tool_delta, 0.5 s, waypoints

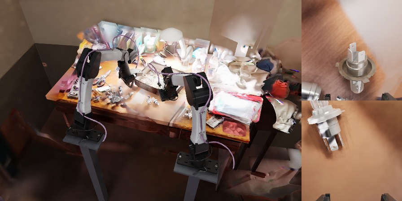R 80 958 1030, -18 92 36, 93 5 35, 31. L -136 944 1149, 15 99 8, 51 -1 -86, 32. Camera 1038, 0 68 73, 100 0 0

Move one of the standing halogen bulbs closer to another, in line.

R511485507507503473501 L499500500500500501501
